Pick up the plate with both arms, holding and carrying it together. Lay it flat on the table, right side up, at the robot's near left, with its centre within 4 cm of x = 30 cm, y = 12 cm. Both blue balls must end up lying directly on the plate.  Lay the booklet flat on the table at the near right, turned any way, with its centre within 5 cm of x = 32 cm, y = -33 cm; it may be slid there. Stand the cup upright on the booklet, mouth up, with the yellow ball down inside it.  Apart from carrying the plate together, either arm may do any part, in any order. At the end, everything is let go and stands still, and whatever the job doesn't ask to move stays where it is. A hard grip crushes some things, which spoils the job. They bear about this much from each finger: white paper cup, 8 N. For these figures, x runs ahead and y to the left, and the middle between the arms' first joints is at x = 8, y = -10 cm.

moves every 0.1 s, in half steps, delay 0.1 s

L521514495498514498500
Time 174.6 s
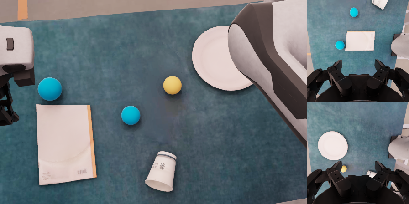C570 R554678328502600495516494401085e573589216 L432677312499600499515499401085e448591196

L540528489497530495500
L569548484493546493500
L579556481493558493500
L590564478491564491500
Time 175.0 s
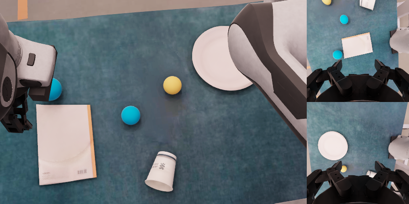C570 R554678328502600495516494401085e573589216 L444685309501600494481494402085e444590197

L592564481491564491500
L592564481491564491500
L594564481491564491500
L594566479491566491500
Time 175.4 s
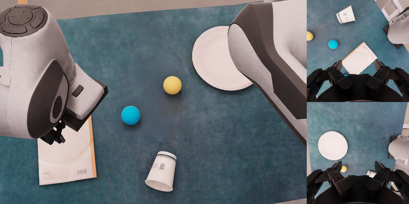C570 R554678328502600495516494401085e573589216 L464698304503599486436491424085e439587206

L592564481491566491500
L592564481491564491500
L592562481489564490500
L594564481489564490500
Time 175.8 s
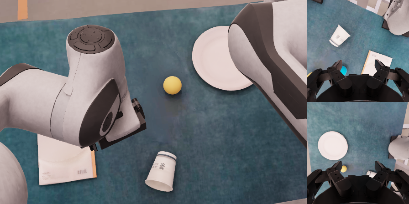C570 R554678328502600495516494401085e573589216 L483712298499598478406492466085e442583223

L593562483489564490500
L589560484491562491500
L583556483491558491500
L566544487493544493500
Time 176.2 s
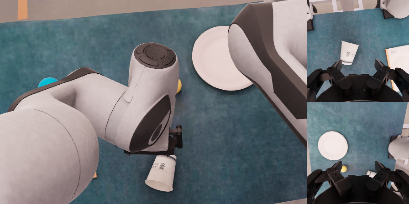C570 R554678328502600495516494401085e573589216 L501725294494596473401497513085e452583239

L552534491495532495500
L524514499498516498500
L506504501
hold
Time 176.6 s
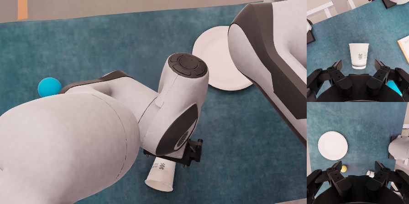C570 R554678328502600495516494401085e573589216 L508729293492596472404500527085e458585247

hold
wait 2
L495524491
L492550485500502500500
L493572479
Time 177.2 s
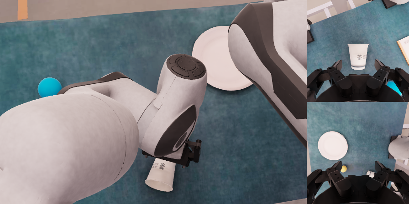C570 R554678328502600495516494401085e573589216 L506733291491595472404499527085e460586249

L499572480
L502550486
L501534490
L503516496
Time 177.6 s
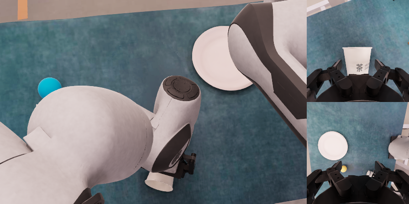C570 R554678328502600495516494401085e573589216 L505744288491596472404499528085e465589255

L502506498
hold
hold
hold
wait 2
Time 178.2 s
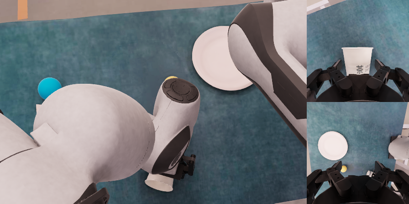C570 R554678328502600495516494401085e573589216 L505745288491596472404499528085e466589256

L502500498500500498480
L502498498500500498480
L500498498500500500483
L498500498500500500494
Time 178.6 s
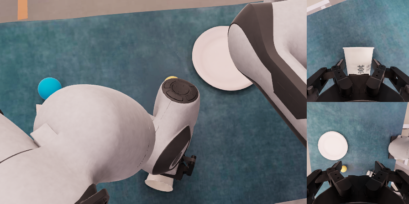C570 R554678328502600495516494401085e573589216 L506745288492596472404500528065e465589255

L494500485
L492500473
L492488471
L495476479
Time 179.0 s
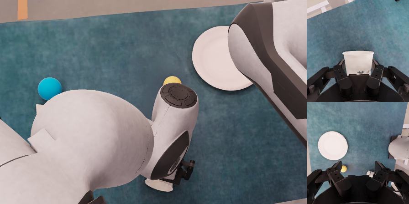C570 R554678328502600495516494401085e573589216 L505744284492596472404500528065e464588253

L497456492496492499500
L497442495490484501500
L490440503482474497500
L483446506478466497500
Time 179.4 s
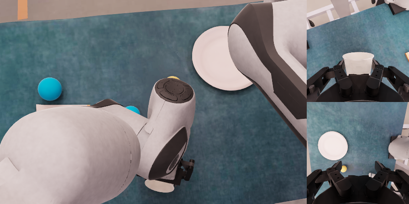C570 R554678328502600495516494401085e573589216 L504734282496594465401502516065e458585247

L462470515474462496500
L447486521474460496500
L438496528473458494500
L439498530473460494500
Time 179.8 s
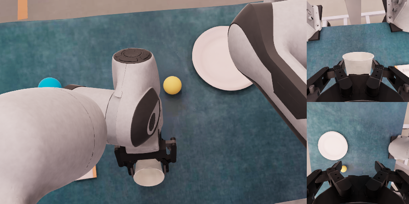C570 R554678328502600495516494401085e573589217 L494729286513586450401506484065e453585248

R487516506500500500491 L443498530473460494500
R474530512500498500491 L443498530475458492500
R453556522502498500494 L443498528475458490500
R444566526 L444498526475458488500
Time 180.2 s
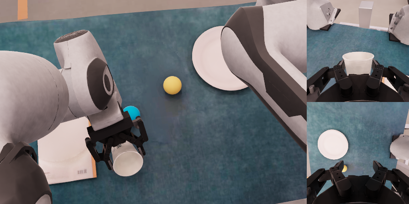C570 R550684331502600495517495402076e572587222 L481729292535574442412505453065e450587257

R438574528502498502500 L447500529478460485500
R435576531502496502500 L449502529480460483500
R433578533 L452502526481458479500
R431578533504498501500 L454502526483458477500
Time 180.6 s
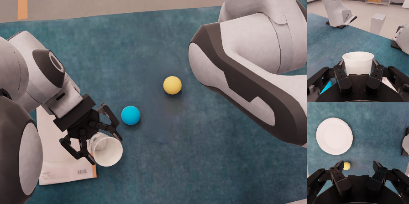C570 R536700336502600497519496402076e568583238 L471728298561559447432505427065e445591267

R431576533 L454504526485458478500
R433576531502498502500 L454504528485460478500
R435578531502496502500 L456504528485460476500
R434578535 L456504528485460476500
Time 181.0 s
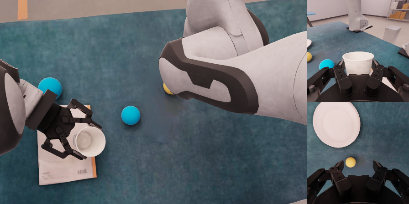C570 R522716343500600498522498402076e561583258 L461729304584542465459505409065e437597276

R443576528502498500500 L458504524487462478500
R452572526 L462502523487466480500
R478558515 L471502516490474484500
R491546507 L478504513493480489500
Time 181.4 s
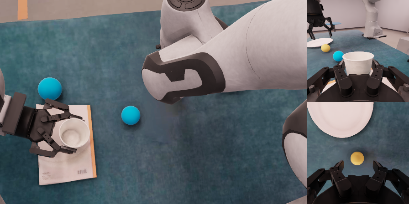C570 R513731347500600499523499403076e556586275 L453729308595526485484501401065e429603283

R500520502 L491502507497492495500
R500504502
hold
hold
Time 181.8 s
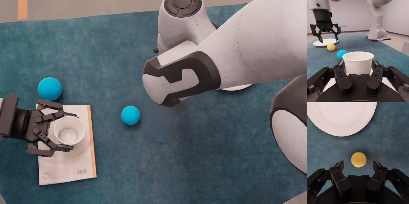C570 R513733347500600499523499403076e555588279 L452730309596524488488501401065e427605285

L498500498
hold
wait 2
R500522498502498500500 L498504498499500492500
R500544498 L500508498498500486500
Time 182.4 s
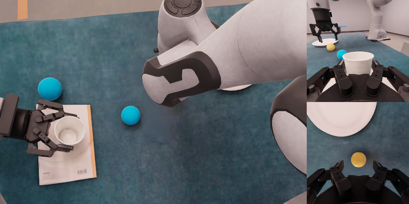C570 R513734347500600499523499403076e554589281 L452729309597523488488500401065e426606286

R498552498 L498520500498500488500
R500542502 L497524504
R499512504500500500460 L493514505
R498500502500500500460 L487510504
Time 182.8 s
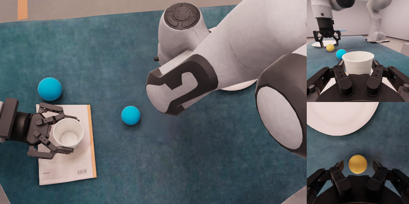C570 R513742347500600500523500403072e552591286 L452733309598517487487499401065e424612290

R498498502500500500460 L481512503
R498498500500500500460 L482514501
R500500500500500500460 L492508501
R500500500500500500460
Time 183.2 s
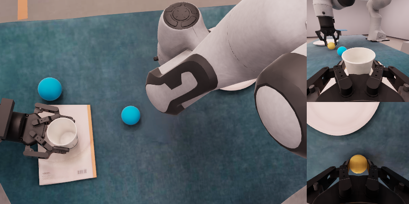C570 R513742347500600500523500403040e552592286 L448735309598517488488499401065e422613291

R500500500500500500460
R500500500500500500460
R500500500500500500460
R500470500 L502498500502500500519
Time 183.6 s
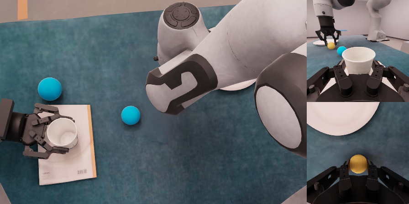C570 R513742347500600500523500403040e553590284 L448735309598517488488500401065e422614291

R498440500 L500498500500500500519
R474404484500498500490 L477494503500500500516
R452394467500494500490 L455492506500500500507
R415420448498490500490 L428486508500498502500
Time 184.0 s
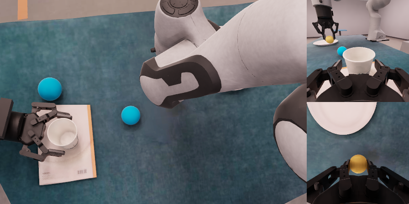C570 R508725345501600501525501403040e554586274 L445734310598518488488500401085e421613291

R398448439498490502490 L420488507499498504500
R384470437498490502490 L433494501498494526484
R387468440500488500490 L448500497497488548484
R387466440500488500490 L467498489500486561487
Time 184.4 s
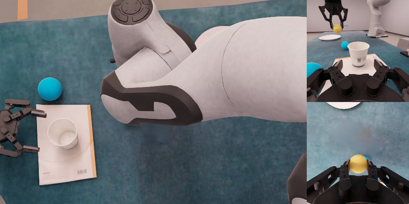C570 R485716331500600500534500406040e553584265 L429734311593536493493498400071e420608284

R385470439500490500490 L476498484500484559500
R386484437498494500490 L468508485500484559500
R383490439498496500490 L466506485500486559500
R385502441 L470502486498486554500
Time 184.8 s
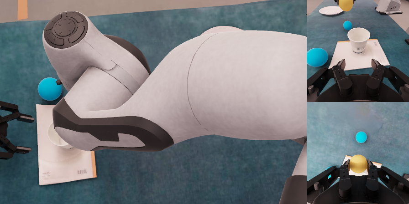C570 R460711318500600500539500408040e547586267 L422734309570572502505498400068e429592264

R389508444 L471502488499486552500
R430532466 L475504488498490540500
R467548487 L483502492498492528500
R497536504 L493502495498496512500
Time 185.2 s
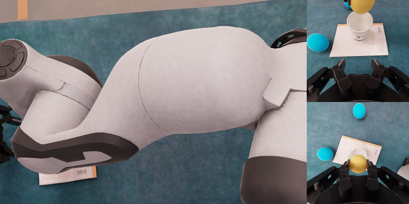C570 R445716309501600500539499408040e539590273 L417734307545589506514500401068e433585249

R496512501
R496492497
R500494500
hold
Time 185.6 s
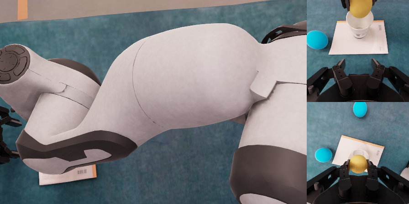C570 R445718310500600500539500408040e538591275 L416734307544590506514500401068e433585247

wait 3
R498516498
R497532495
R496536497
R498528500
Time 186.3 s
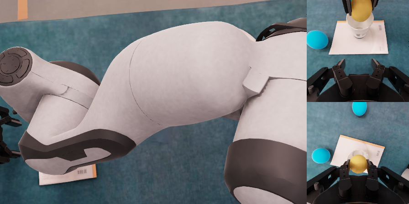C570 R445723309500600499540499408040e536592276 L416734307544590506514500401068e433585247

R500508502
hold
R500498500502500500518
R500498500502500500518
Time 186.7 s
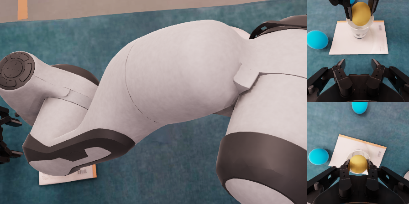C570 R445724309500600500540500408040e535593277 L416734307544590506514500401068e433585247

R500498500500500500518
R502498500500500500510
R504472503
R504446501
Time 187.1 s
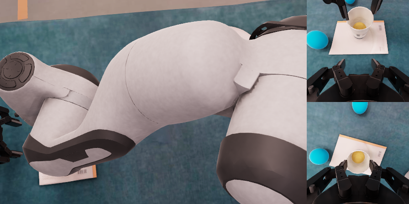C570 R444723309500600500539500408057e537592275 L416734307544590506514500401068e434585247

R542436514500492498518 L502504500499500510500
R579450525498484498518 L502508500497500522500
R611490542498482500515 L508516499495500538500
R615512543500480502505 L510518497494500544500
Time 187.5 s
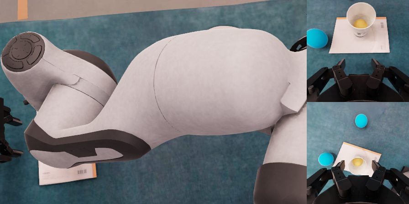C570 R459712315501600500548499412076e545587269 L417736308531595505514500401068e435584246

R610538538500480502500 L508522497493500548500
R606548539500480502500 L507522497492500545500
R586564534500484502500 L500532498494498529500
R569576528500488502500 L496542497498498516500
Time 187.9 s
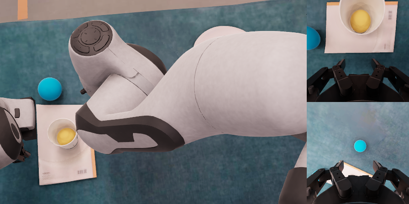C570 R481722324500600500559500419076e550586268 L419740307503600500515499401068e438585249

R533572513500492500500 L496544499501500506500
R509560505 L500536500
R494526501 L499522504
R496506499 L495516503
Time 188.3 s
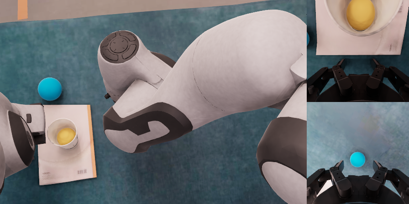C570 R485735325500600500562499422076e548588275 L419748307500600500515500401068e439587259

R499494504 L498510502
L498506500
L498506500
L498506500
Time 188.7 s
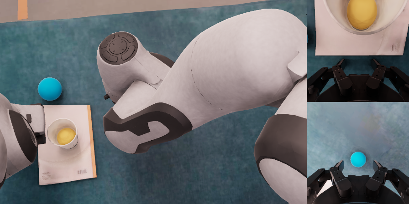C570 R485734325500600500562500422076e547589277 L419748307501600501515500401068e439588260

L498506500
L498506500
L498506500
L498506500
L498506500
L498506500
L498506500
L498506500
L498506500
R500524500 L498500500
R500548500 L498496500
R498558502 L498496500
R497546504
R497516504502500500460
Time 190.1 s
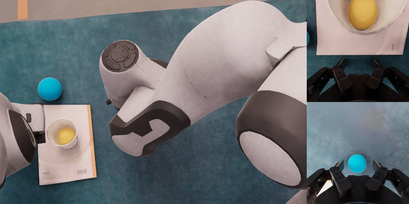C570 R485743325501600500562499422076e544592282 L418748308500600500515500401068e439588260

R498502500502500500460
R498498500500500502460
R500498500500500502460
R500500498500500500460
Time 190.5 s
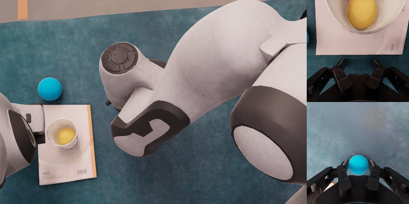C570 R485743326500600500562500422042e543593283 L418748307500600500515500401068e439588260

R500500498500500500460
R500500498500500500460
R500500500500502500460
R500500500500500500460
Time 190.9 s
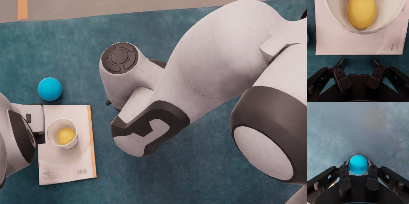C570 R485743325501600500562500421041e544592283 L418748307500600500515500401068e439588260

R500482500 L512500502
R500462500 L524500503
R515436506500496502490 L543500508500504500500
R531428510499490504490 L551500511
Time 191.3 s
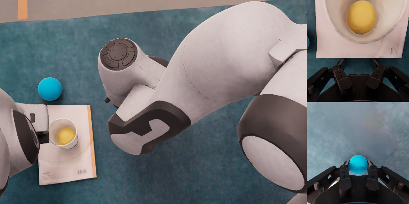C570 R485736326500600501563500422041e547590278 L423748308500600500514500401068e441588260

R565452529499480506490 L567500513500504500500
R581478540501470506490 L577500513500506500500
R592500547501468508490 L583500514500506500500
R588500547501468508490 L583500514500506500500
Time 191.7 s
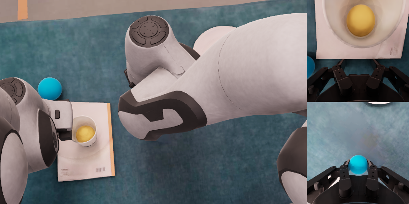C570 R501729334496600501577504436041e554585270 L438748311500600500510500400068e445588260

R587498545501468508490 L581500513500506500500
R586498547501468508490 L583502514500506500500
R588500547503468508490 L583504512498508500500
R586500547503468508490 L583504510498508500500
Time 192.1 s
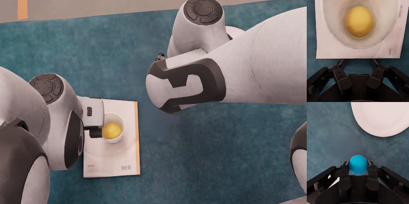C570 R520729344491600500590508457041e558585271 L455747313500600500504500400068e451588260

R587498545501470508490 L583502510498506500500
R586498547501470508490 L582502508500506500500
R588500551501468508490 L582502506500506502500
R586502549501468508490 L584504506500506502500
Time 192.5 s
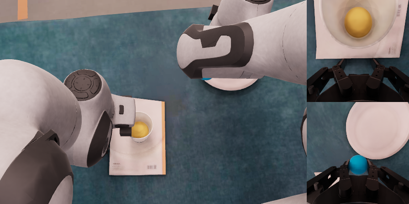C570 R538728354486599499597514479041e563585274 L473747314500600500499500400068e456589260

R586502549501468508490 L584502506498506500500
R586498549501468510490 L582504506498504500500
R567522538499474508490 L581504501498504500500
R550544529499482506490 L583504500500506500500
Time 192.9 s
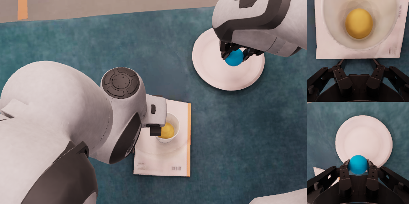C570 R556729363480598495598520501041e567588281 L490747315500600500495500400068e463590261

R516562514502492502490 L579502501
R503558507 L575502500500502502500
R498540500 L575502498498504502500
R498530502 L575504498
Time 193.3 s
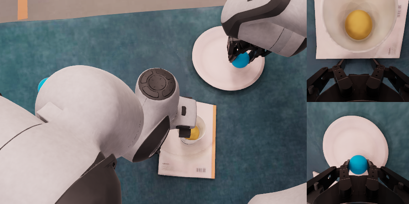C570 R558740365480598495598520505041e569592290 L506747314500600500491500400068e469592261

R499514504 L569504500500502500500
R500506502 L567504497
L568504493500502500500
L567504495
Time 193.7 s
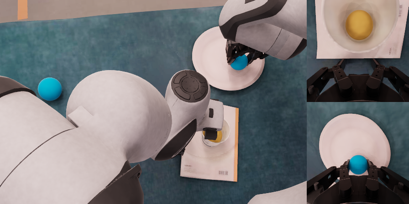C570 R558742365480598495598520505041e569593292 L520747313500600501490501401068e474595262

L555504498498502500500
L547504497
L522502499
L508502501
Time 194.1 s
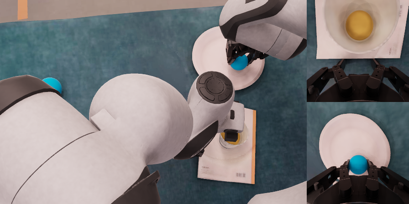C570 R559742365480598495598521505041e570593292 L530747313500600500489500401068e478596262

hold
hold
hold
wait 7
R500498500500498500523 L486476502
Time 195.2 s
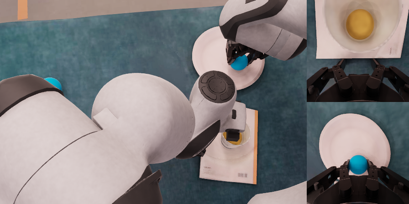C570 R559742365480598495598521505041e570593292 L529748313500600500489500401068e476596262

R500498500500498500523 L471450502
R500496500498500500523 L469430522493480493460
R502494500498500500516 L476432539484462486460
R504480503500500500507 L490468559477448477463
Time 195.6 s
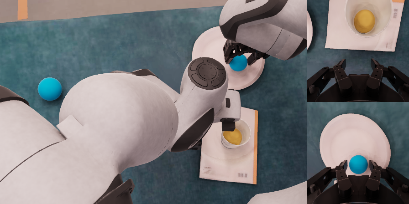C570 R558741365479598495598521505064e570592291 L524736318506600495504495400055e470592260

R508468501 L497494562475440474473
R510450499 L501506563476440472483
R514442500 L501502565475440474493
R531450508498498516465 L500494569476438472500
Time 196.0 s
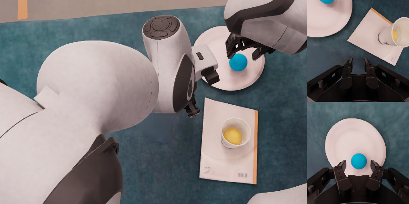C570 R560732366479598496598521506064e571590287 L523735331530594485545473415028e467594267

R548466515496498530465 L501498567476438472500
R561496523496496542469 L501502567476438472500
R555516526498494544479 L501500567475438474500
R545526525498494546488 L500496569475440474500
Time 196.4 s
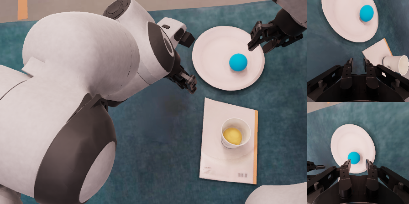C570 R571729368455589493589546507031e578592288 L523735346554583489570448451028e463599276

R551522525498494544500 L498496568475440474500
R549514523499496538500 L498500568477440475500
R539512522497496532500 L497502566477440477500
R524510514497496522500 L501500549482454481500
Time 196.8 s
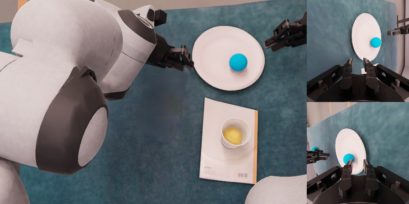C570 R581733372432572491572569509028e590602299 L522734361571571504571429496028e460603283

R519508511497496518500 L501498536488468486500
R511504506499498508500 L500498516495484495500
R504502503 L497502504
hold
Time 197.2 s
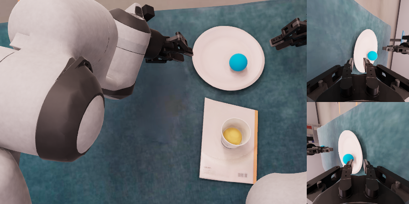C570 R583734374426567490566575510028e595607303 L522734366574567511566425509028e459605285

hold
R503502496
hold
hold
